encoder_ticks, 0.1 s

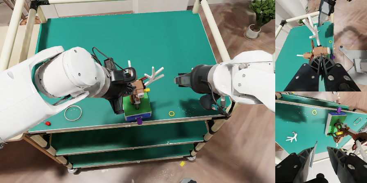R joints 21 -35 -36 -100 -46 -22 20, 544 -167 179, 55 34 -77, -18 94 29, 37. L joints 0 -51 4 -93 -47 40 -32, 509 -3 203, 31 -49 -82, -95 -13 -28, 0. Camera 179 6 746, 51 -5 -86, -9 -100 1
2285,1645,1638,913,1527,1793,2279,37,2048,1463,2098,988,1509,2498,1685,0

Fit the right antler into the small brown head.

2271,1602,1621,1007,1487,1727,2235,42,2048,1463,2098,988,1510,2498,1685,0
